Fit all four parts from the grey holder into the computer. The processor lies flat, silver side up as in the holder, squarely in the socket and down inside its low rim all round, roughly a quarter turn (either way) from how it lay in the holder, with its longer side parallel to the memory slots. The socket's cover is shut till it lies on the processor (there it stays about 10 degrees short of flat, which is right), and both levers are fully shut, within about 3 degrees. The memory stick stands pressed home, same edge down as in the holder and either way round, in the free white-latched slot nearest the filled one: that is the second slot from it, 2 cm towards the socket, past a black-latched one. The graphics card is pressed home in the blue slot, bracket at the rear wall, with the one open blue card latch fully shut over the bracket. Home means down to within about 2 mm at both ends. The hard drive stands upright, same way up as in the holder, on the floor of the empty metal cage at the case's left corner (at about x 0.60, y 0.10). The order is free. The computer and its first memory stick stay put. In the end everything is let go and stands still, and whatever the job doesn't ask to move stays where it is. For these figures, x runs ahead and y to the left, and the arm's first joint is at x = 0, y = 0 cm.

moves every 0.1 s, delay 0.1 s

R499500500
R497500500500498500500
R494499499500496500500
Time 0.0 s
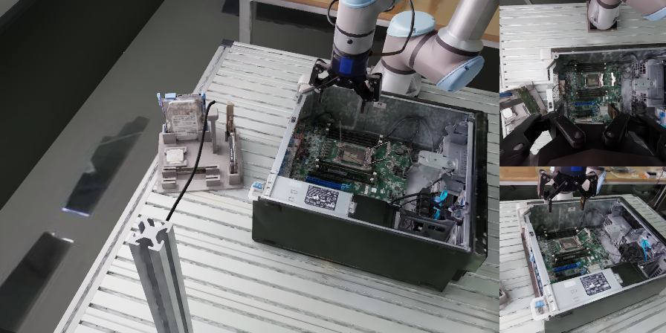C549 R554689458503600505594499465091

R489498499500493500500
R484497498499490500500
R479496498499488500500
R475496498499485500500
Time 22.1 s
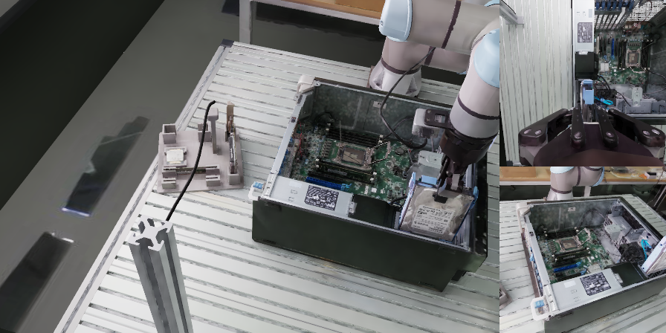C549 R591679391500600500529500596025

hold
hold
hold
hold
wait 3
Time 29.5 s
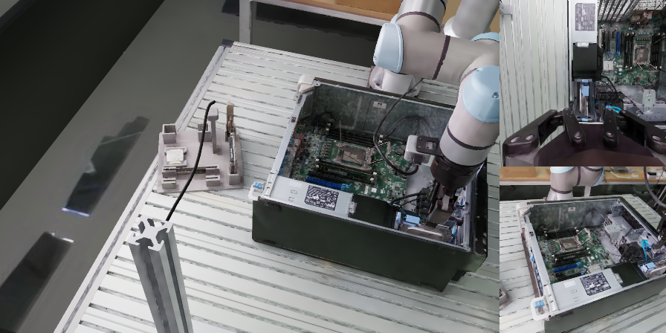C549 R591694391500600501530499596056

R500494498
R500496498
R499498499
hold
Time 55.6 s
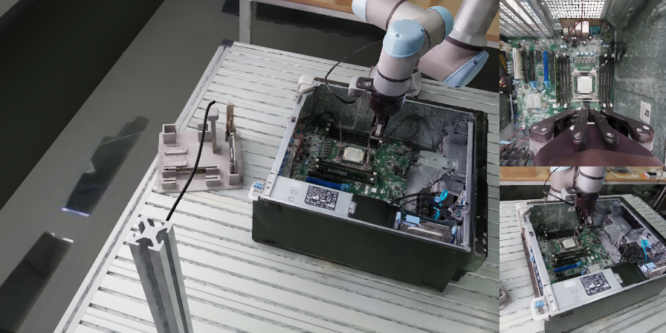C549 R580723465500600501530499595000

R480505505
R481507505
R482509505
R484511505
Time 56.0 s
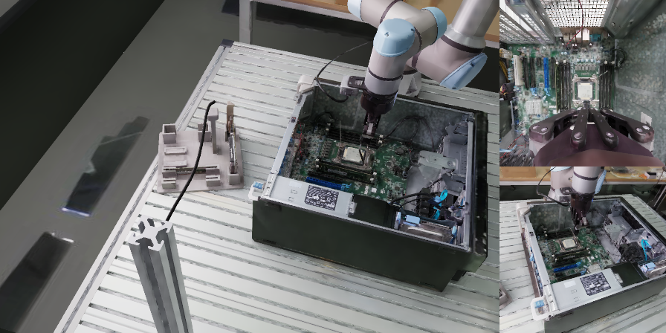C549 R575724466499600501530500595000

R486511504
R488511504
R490510503
R492510502
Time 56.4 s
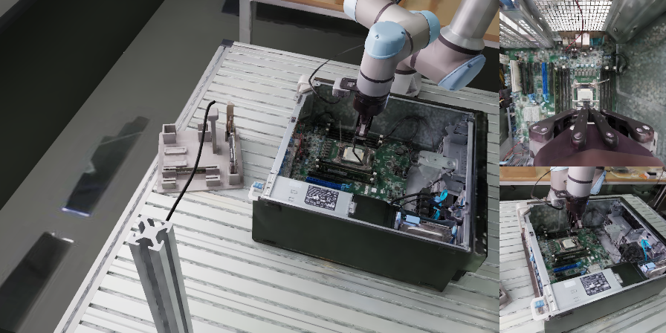C549 R572726467499600501530500595000

R493510502
R494510502
R495509501
R495509501
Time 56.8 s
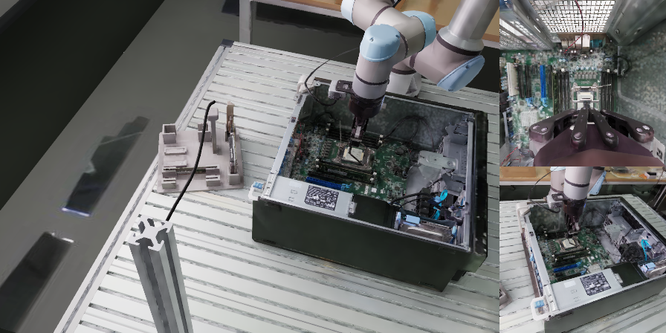C549 R570728468499600501530500595000

R496508501
R496507501
R497506501
R498506500
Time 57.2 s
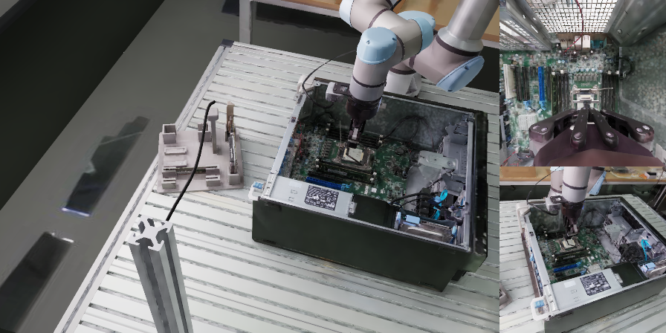C549 R569730468499600501530500595000

R498506500
R499505500
R499505500
R499505500
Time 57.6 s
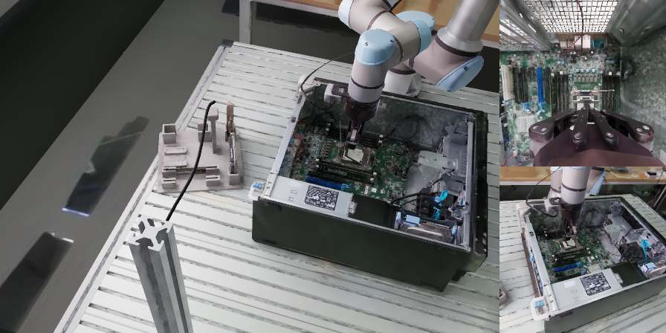C549 R568732468499600501530500595000

R499505500
R499504500
R499504500
R499504500
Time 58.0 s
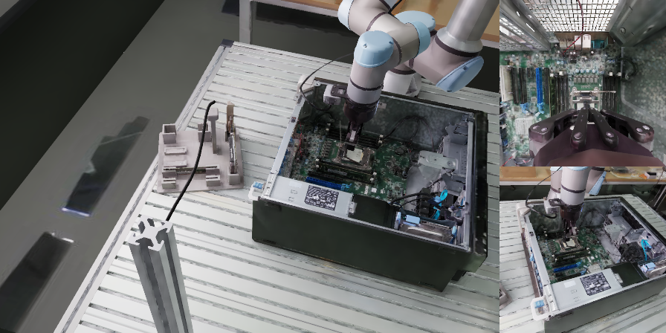C549 R568733468499600501530500595000

R499504500
R499504500
R500504500
R500504500
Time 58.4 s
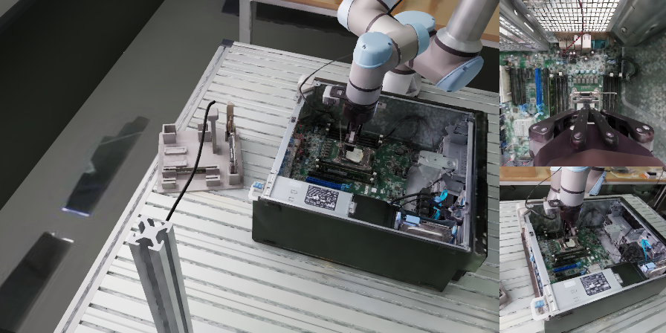C549 R567733469499600501530500595000

R500504500
R500503500
R500502499
hold
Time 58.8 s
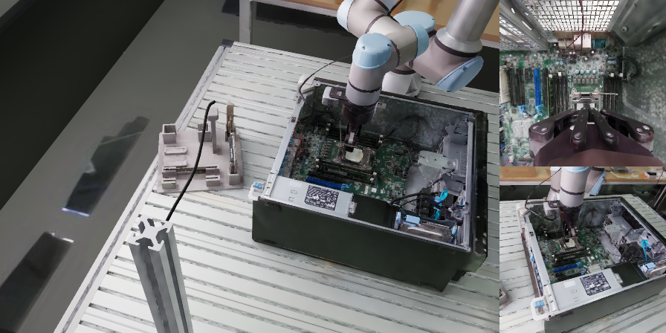C549 R567734469499600500530500595000

hold
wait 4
R485490506
R458471519
R445461527
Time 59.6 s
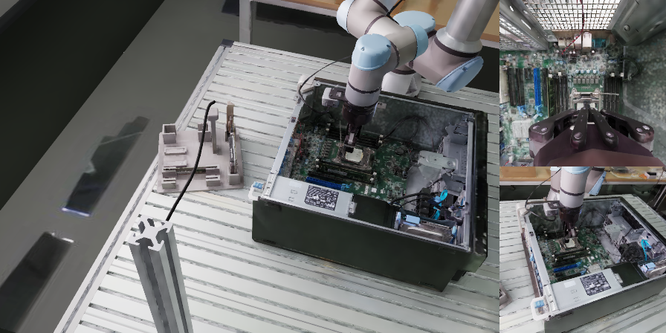C549 R566734469500600501530500595000

R451465525
R466474519
R481484511
R490491506
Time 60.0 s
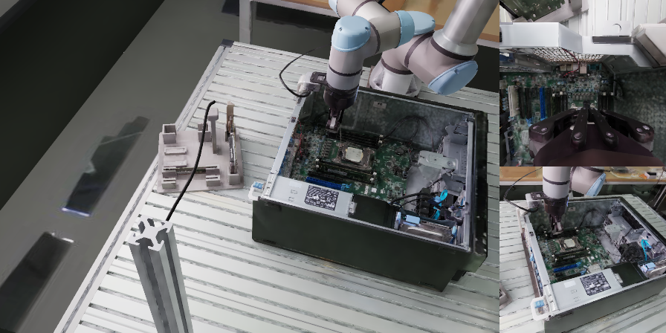C549 R555727474500600501530499595000

R495495503
R497497501
R499498501
R500499500
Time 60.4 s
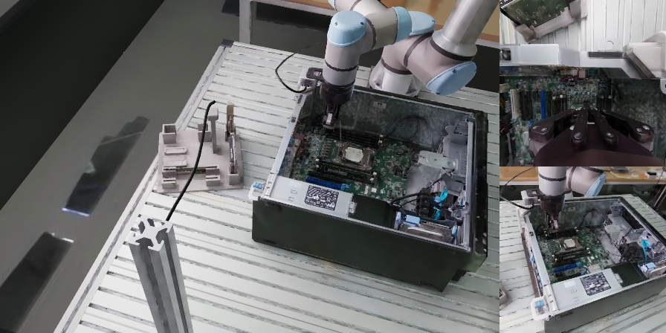C549 R553725475500600501530500595000

hold
hold
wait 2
R500501500500500500540
R500501500500500500540
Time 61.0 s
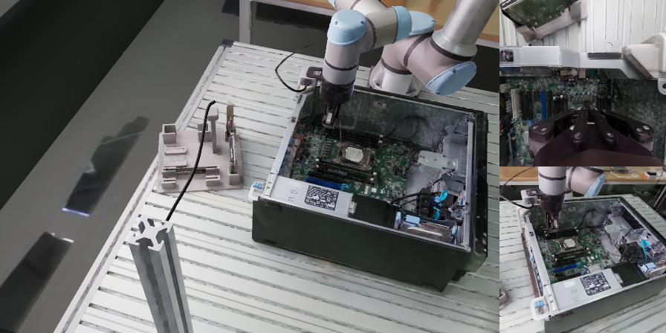C549 R553725475500600500530500595000

R500501500500500500540
R500501500500500500540
R500501500500500500535
R500501500500500500521
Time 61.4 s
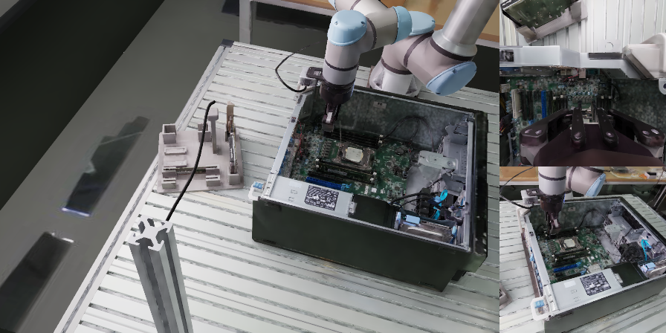C549 R553725475499600500530500595031

R500500500500500500506
hold
hold
hold
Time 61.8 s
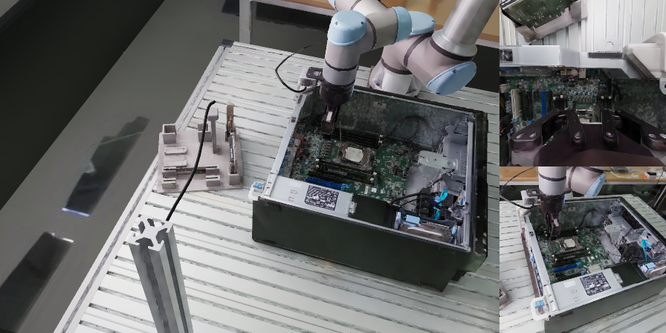C549 R553725475499600500530500595044

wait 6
R505499498
R511499496
R517499495
R521499494
R522500495
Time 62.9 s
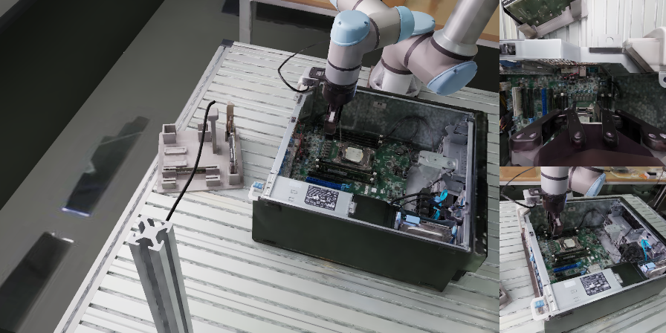C549 R555724474499600500530500595044

R522502494
R522504494
R523506494
R523507494
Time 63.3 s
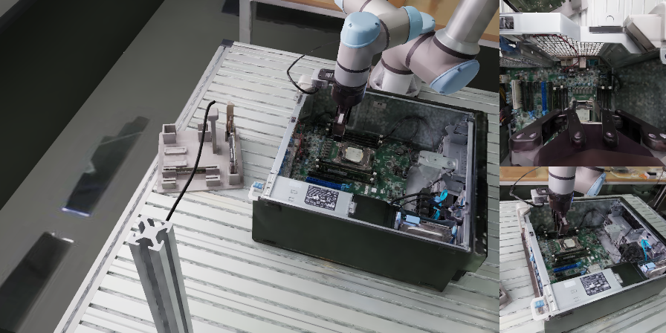C549 R560724473499600500530500595044

R523508494
R518507495
R518507495
R519507495
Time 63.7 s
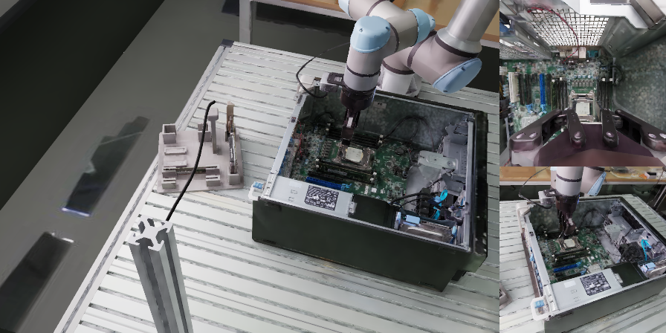C549 R566726471499600500530500595044

R520507494
R521507494
R522506494
R523505494
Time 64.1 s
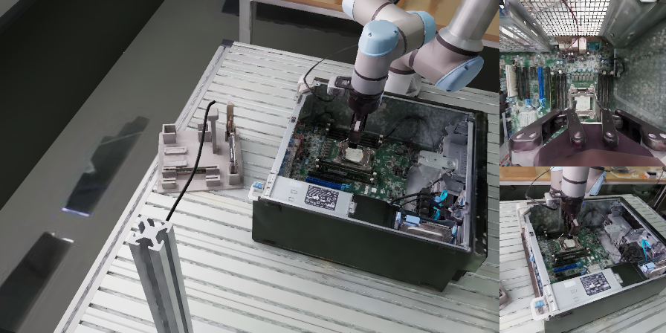C549 R570727470499600500530500595044

R523504494
R520503495
R514503492500500500524
R508503489500500500524
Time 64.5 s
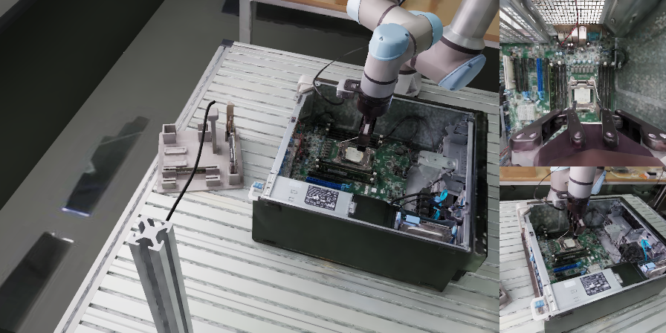C549 R575728468499600500530500595044

R503506491500500500524
R499508493500500500524
R496510496500500500516
R495511499
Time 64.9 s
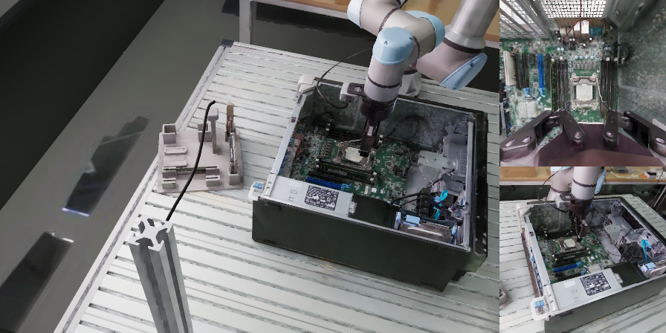C549 R577729466499600500530500595067

R494512501
R495512502
R495511502
R496510502
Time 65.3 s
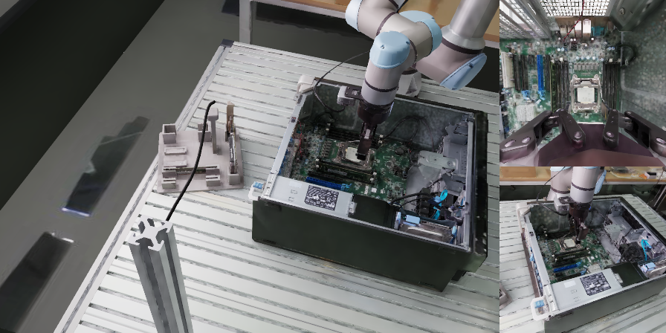C549 R575732466499600500530500595068

R496510502
R497509502
R497509502
R498508502
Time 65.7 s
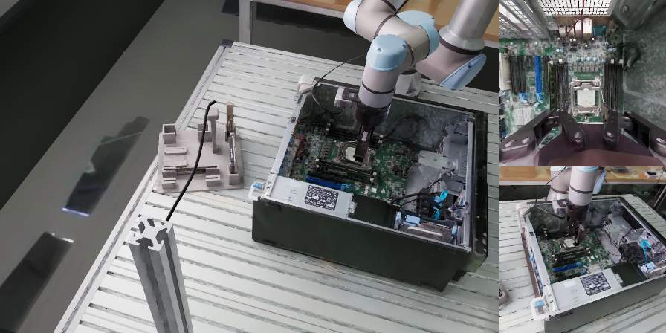C549 R574734466499600500530500595068

R498508502
R498507502
R498507501
R498506501
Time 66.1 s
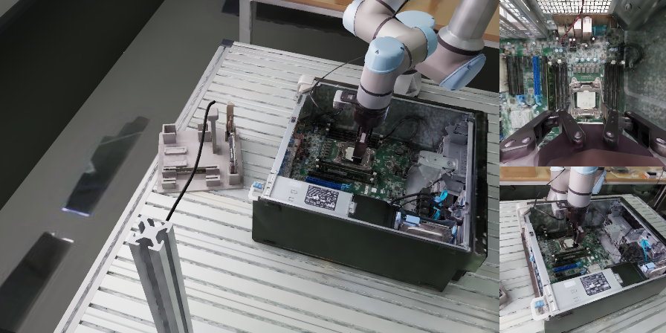C549 R573735466499600500530500595068

R499505501
R499505501
R499505501
R499505501
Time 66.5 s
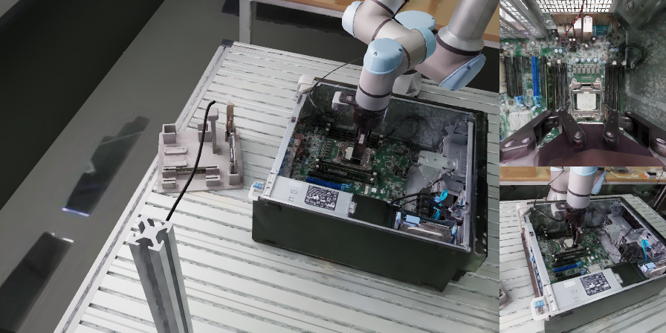C549 R573736467499600500530500595068

R499505501
R499505502
R500505502
R500505501
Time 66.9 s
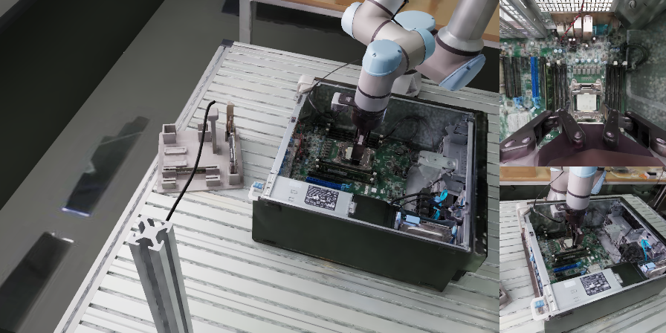C549 R572737467499600500530500595068

R500505501
R501505501
R501504501
R501503501
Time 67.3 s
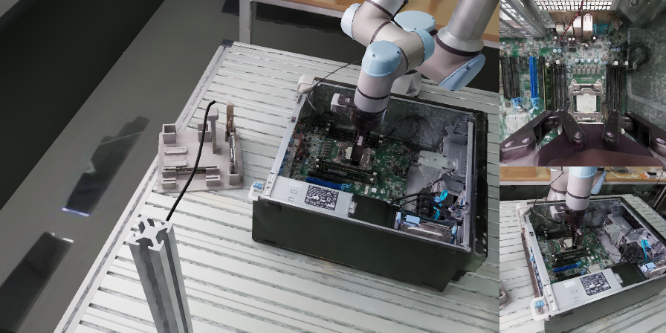C549 R572738467499600500530500595068

R501502501
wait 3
R497496499
R489482494
R477460489500499499500
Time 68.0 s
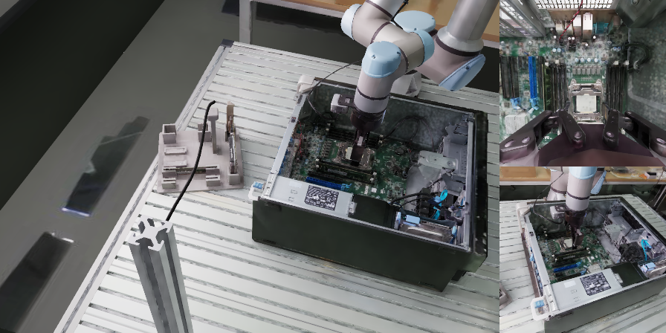C549 R572738467499600500530500595069

R466434484500498500500
R461410483
R462393486500497500500
R468385491
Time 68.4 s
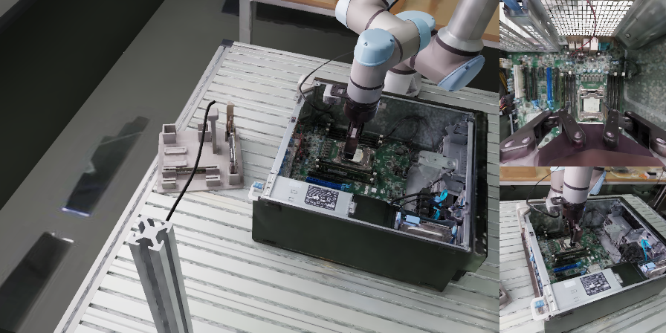C549 R566725464500600500529500596068

R476391497
R485411501
R492439502
R496462502
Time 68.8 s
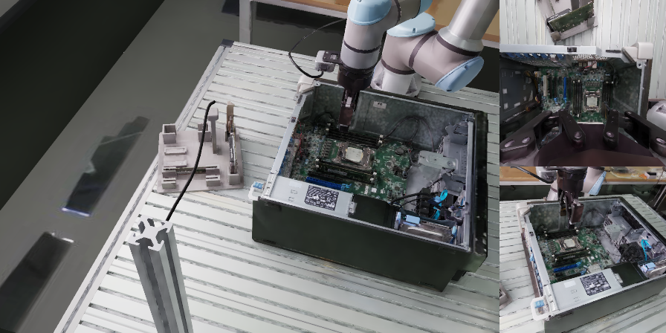C549 R559701462500600501527499596068

R498479501
R499489500
R500494500
R500496500
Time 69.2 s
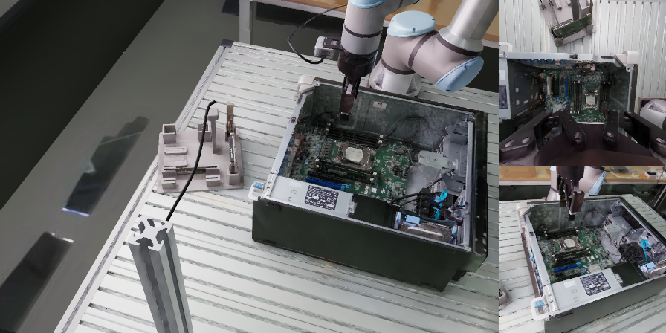C549 R558694462500600501527499596068

R500498500
hold
hold
hold
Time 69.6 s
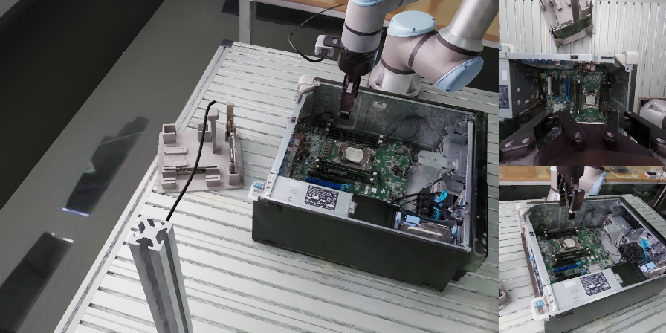C549 R558693462500600500527500596068

hold
R493499498500498500500
R475494491500496500500
R446487483500493500500
R412482475500490500500
R378481470500487500500
R396486476500489500500
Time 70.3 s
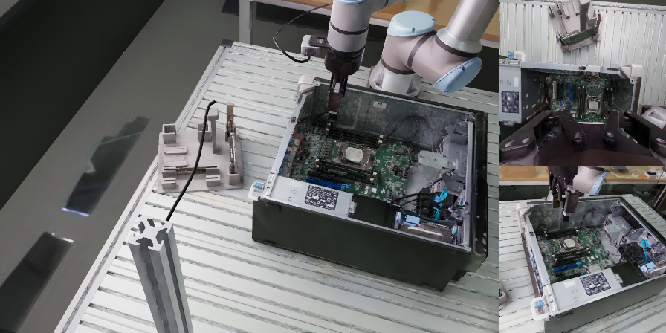C549 R547690459500600500522500598068

R376491478500487500500
R360499483500485500500
R385502488500488499500
R371510493500486499500
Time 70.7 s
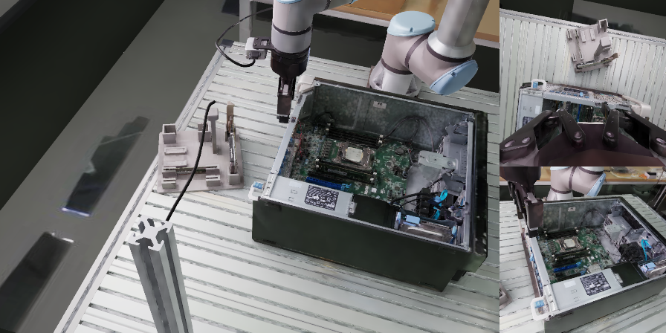C549 R518687453499600500511500599068

R366518500500486499500
R394517502500489500500
R393523507500489500500
R405524510500490500500
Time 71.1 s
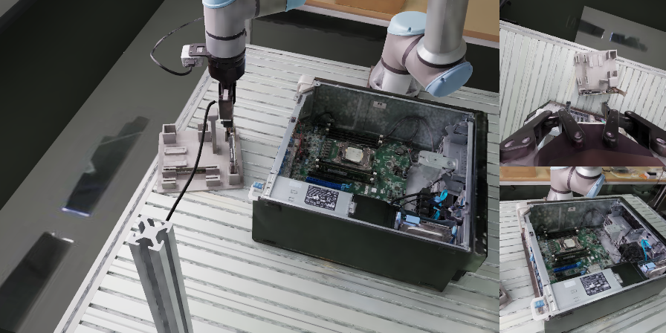C549 R488690452500600500500500600068

R421522510500492500500
R444517508500494500500
R466512505500496499500
R482508503
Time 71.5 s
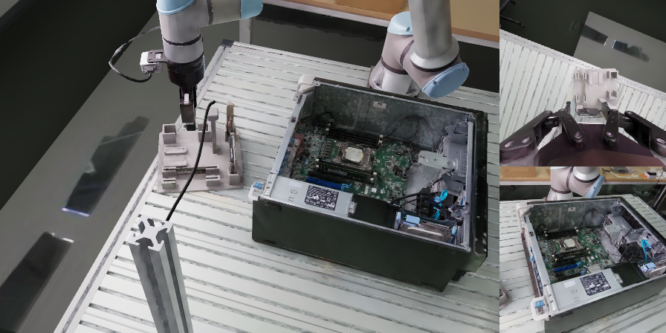C549 R468694454500600500493500600068

R492505501
R497503501
R499502500
hold
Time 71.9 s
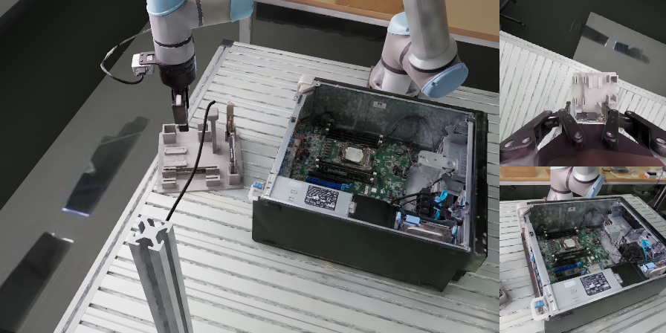C549 R465696454500600500492500600068

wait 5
R498513499
R495546498
R494589498
R497625499
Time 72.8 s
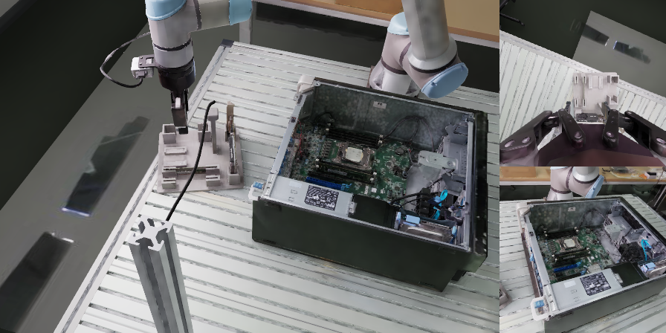C549 R465700454500600500492500600068

R499608499
R505611501500499500500
R508591502
R508566502
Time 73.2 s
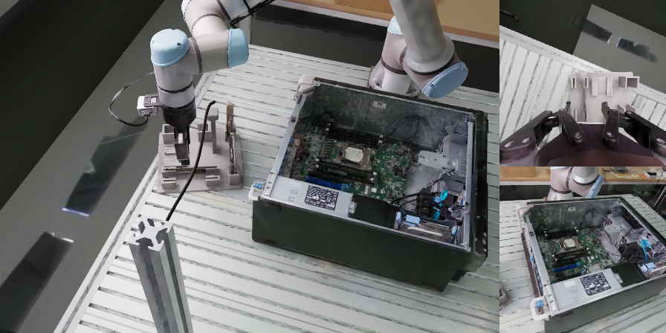C549 R464726454500600500492500600068

R506543502
R504523501
R502512501
R501506500
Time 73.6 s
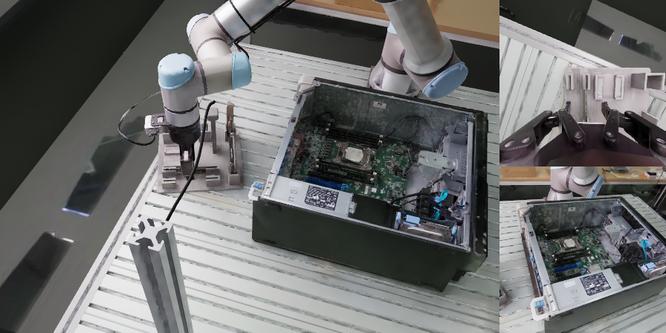C549 R465739454500600500491500600068

R501503500
hold
hold
R500498500
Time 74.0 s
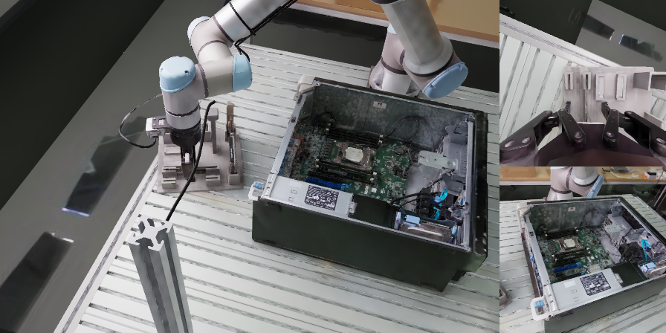C549 R466740454500600500491500600068

R499498500
R499498500
R499498500
R499498500
R499498500
hold
